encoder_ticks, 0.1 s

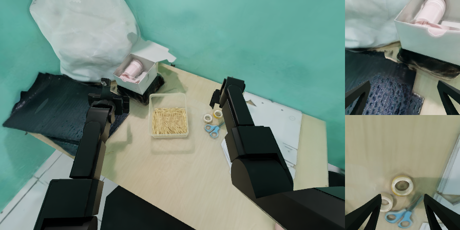R joints -25 -3 1 -61 1 -24 82, 589 -197 52, 6 -3 -100, -36 -93 1, 64. L joints 5 -8 0 86 0 0 -34, 601 270 123, 84 9 -54, 1 -99 -15, 99. Torso joints 220. Base. Camera 218 27 645, 50 0 -87, 0 -100 0
1761,2015,2059,1351,2062,1781,2986,64,2101,1953,2047,3026,2043,2048,1667,99,220,0,0,2048

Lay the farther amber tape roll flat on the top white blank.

1753,2015,2058,1371,2062,1773,2991,66,2101,1953,2047,3026,2043,2048,1667,99,220,0,0,2048
